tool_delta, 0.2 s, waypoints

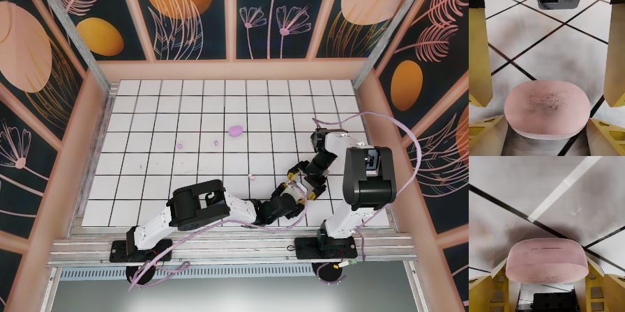R 242 914 371, -32 90 -30, 66 -2 -75, 79. L 224 941 357, 66 48 58, 65 1 -76, 57. Camera 953, 0 88 48, 100 0 0

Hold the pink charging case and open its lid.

R504497507501501500499 L500500500500500500493
